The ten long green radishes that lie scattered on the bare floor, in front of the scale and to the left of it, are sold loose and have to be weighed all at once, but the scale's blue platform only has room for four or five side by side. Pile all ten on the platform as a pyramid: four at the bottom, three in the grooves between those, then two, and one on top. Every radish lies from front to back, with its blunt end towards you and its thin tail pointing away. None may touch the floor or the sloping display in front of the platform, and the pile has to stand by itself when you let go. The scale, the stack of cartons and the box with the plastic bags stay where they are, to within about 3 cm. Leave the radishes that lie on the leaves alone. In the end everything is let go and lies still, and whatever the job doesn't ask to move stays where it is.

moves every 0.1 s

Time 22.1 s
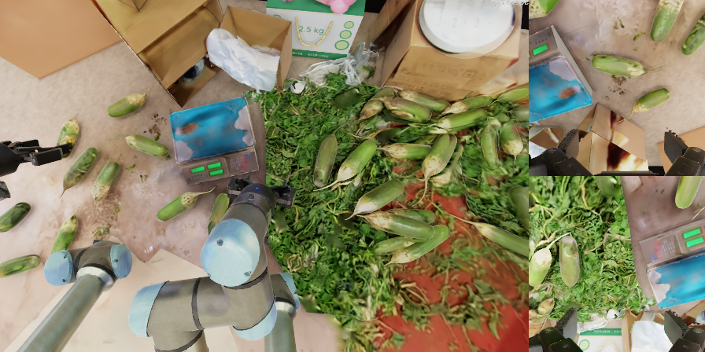C579 R490654276508588547401500517088 L345648299508585552401500516088

L505505497499496498500
L510509495497492495500
L523522488494480489500
L531531484491472485500
L543543477489462481500
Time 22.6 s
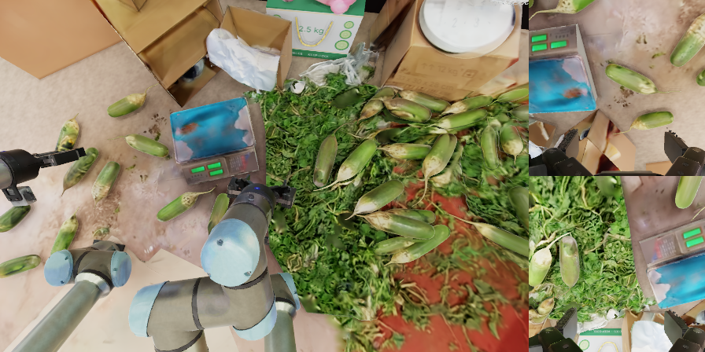C579 R490654276508588547401500517088 L354656294508588547402514489088

L546545476488458481500
L533532482492471487500
L533532482492470488500
L538537479491464486500
L553550472487451482500
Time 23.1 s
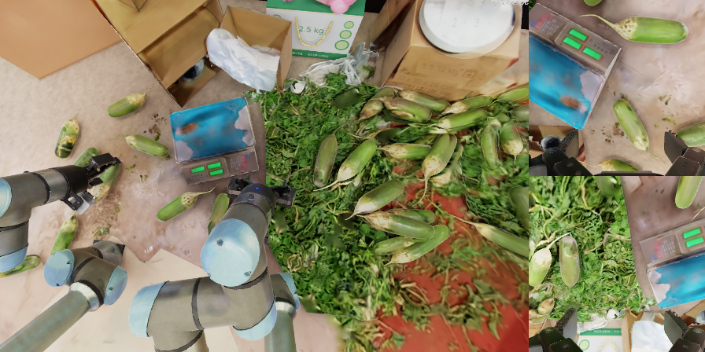C579 R490654276508588547401500517088 L372674285506593537430530435088

L552550473487451483500
L553551472488450485500
L552551472488450487500
L552550472489450489500
L551550473489450490500
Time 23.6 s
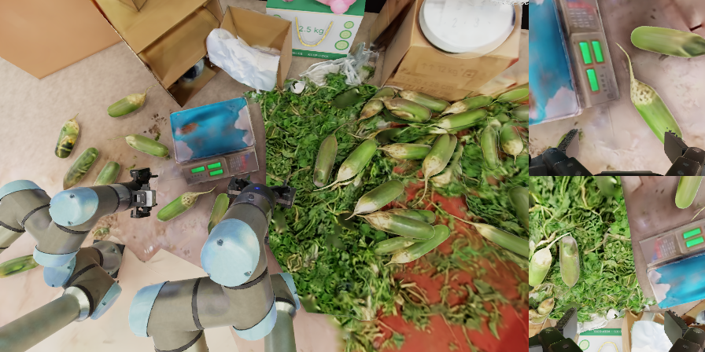C579 R490654276508588547401500517088 L396697273503597522505522403088

L551549472489449492500
L552548473489449492500
L552548473490449494500
L552549473490449496500
L548549474491452498500
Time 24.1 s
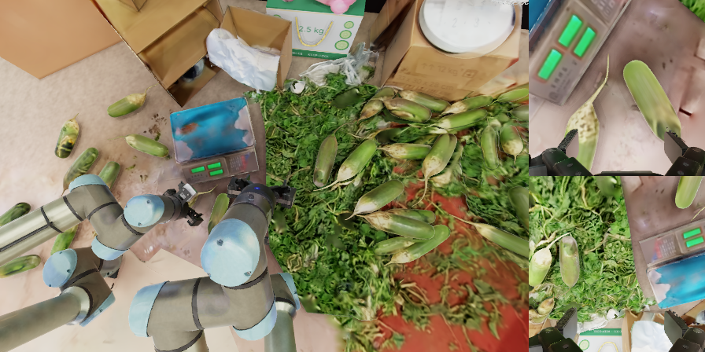C579 R490654276508588547401500517088 L419719260501600507577504436088

L545550476492456499500
L533546483494468499500
L524542488496477500500
L511530495498489500500
L505522496499495501500
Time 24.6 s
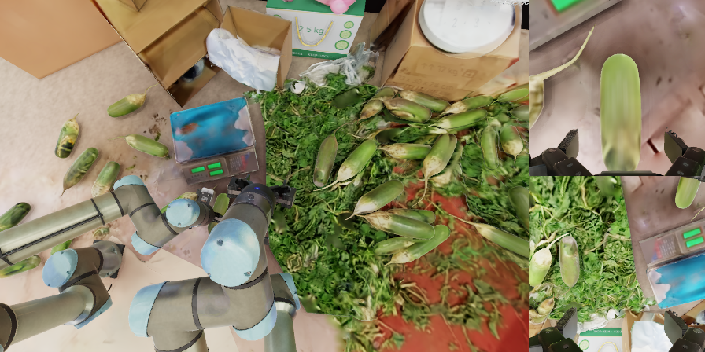C579 R490654276508588547401500517088 L432737254500600500596500472088

L500509499
L500504500
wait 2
L501505502
L502509505500499500500
L503520508500498500500
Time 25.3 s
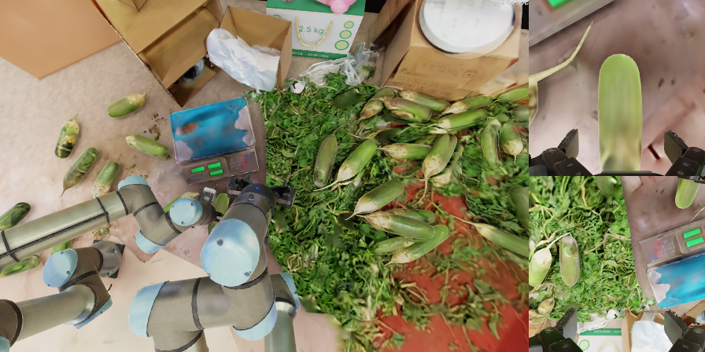C579 R490654276508588547401500517088 L432741255500600500596500473088

L502528508
L501532505
L500530502
L500521501
L500515500
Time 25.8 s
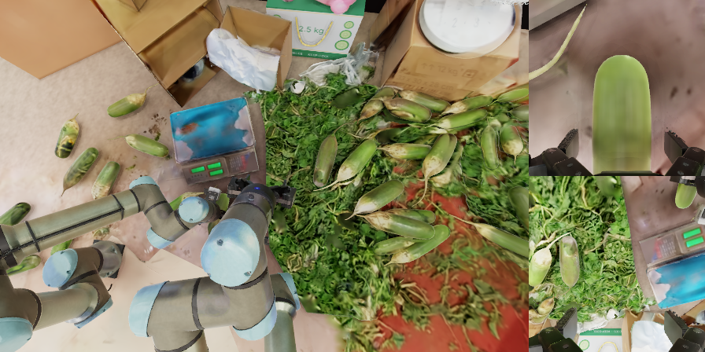C579 R490654276508588547401500517088 L433753257500600500597500474088

L500506500
L499503500
L499499500500499500460
L499499500500499500460
L500499500500499500460
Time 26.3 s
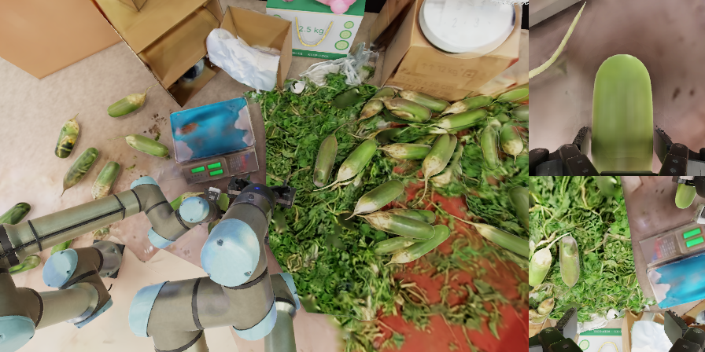C579 R490654276508588547401500517088 L433754257499600500597500475065

L500499500500500500469
L498497501500500500479
L500498500500500499479
L499498501500500499479
hold
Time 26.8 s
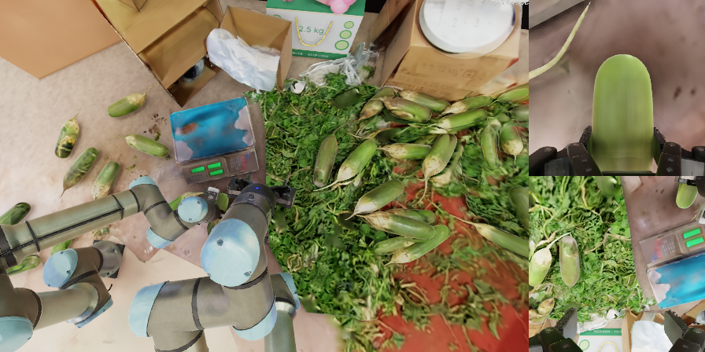C579 R490654276508588547401500517088 L432753257500600500597500475060

hold
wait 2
L500493500
L500488500
L500473500
L502463501
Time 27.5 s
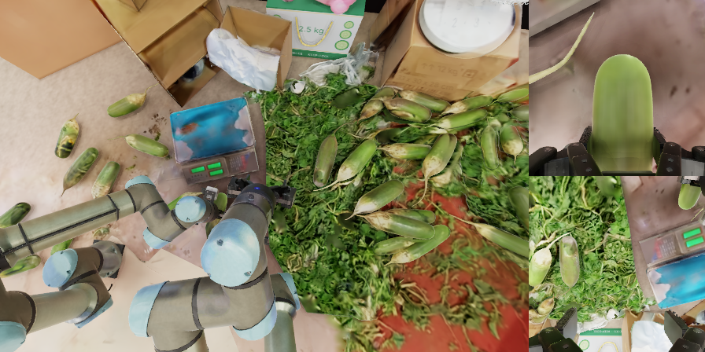C579 R490654276508588547401500517088 L432747257500600500597500475060

L504454509500508500490
L506456516500514500490
L509464532500528500490
L512474541500537500490
L515483553500548500490
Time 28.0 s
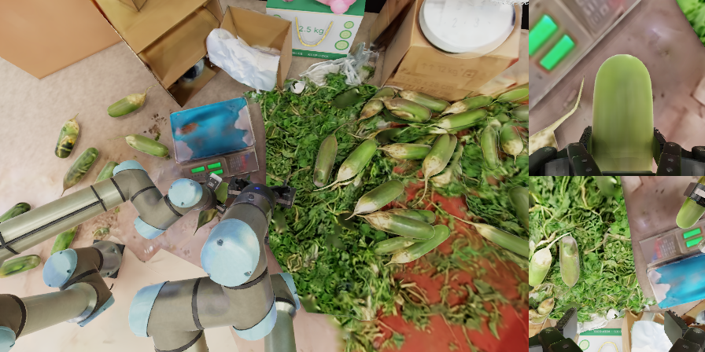C579 R490654276508588547401500517088 L435731269500600500581500441060

L516488555500550500490
L517489559500552500490
L517490558500552500490
L517490558500553500490
L516490558500553500490
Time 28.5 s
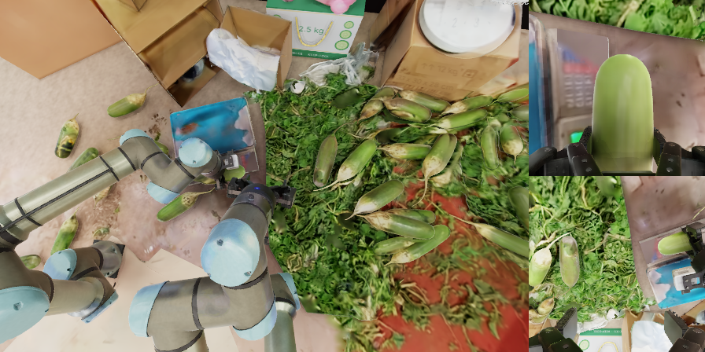C579 R490654276508588547401500517088 L443726295500600500511500401060

L517489558500553500490
L517490558500552500490
L517490558500552500490
L516490558500553500490
L517490558500553500490
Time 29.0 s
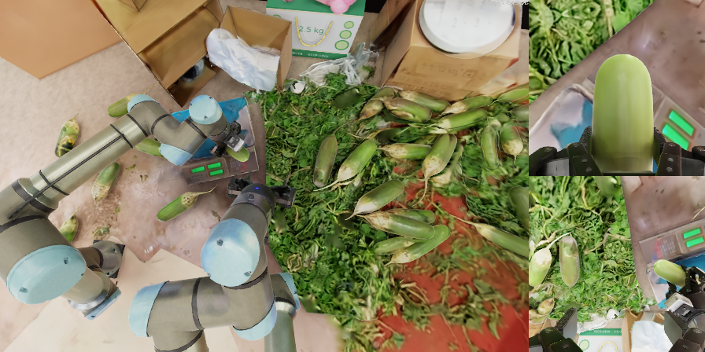C579 R490654276508588547401500517088 L450720321500600500433500426060

L517491557500553501490
L515492552500547501490
L513492547500542500490
L509495533500529500490
L507497523500521500490
